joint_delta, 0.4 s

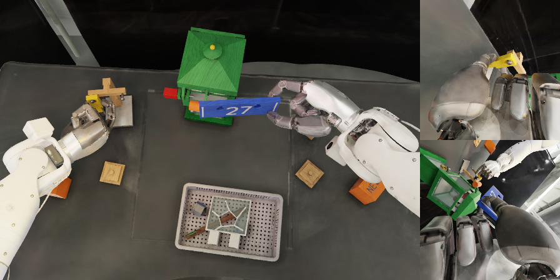R joints 107 -52 -36 89 -37 -11 19, 524 -100 253, 0 88 -48, -100 1 0, 8, tips -43 -85 194, -41 -100 193, -25 -77 96, -5 -80 91, 13 -87 82. L joints 38 -46 45 68 128 -37 -12, 595 291 103, 97 7 -25, 10 -99 11, 24, tips -44 79 195, -44 112 195, -25 77 98, -4 79 93, 14 85 83. Camera 237 13 950, 30 0 -95, 1 -100 0

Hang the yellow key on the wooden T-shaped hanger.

R500500500500500500500492t500500500r500500500 L500500500500498500502523t495491503i497509502m500500500r500500500
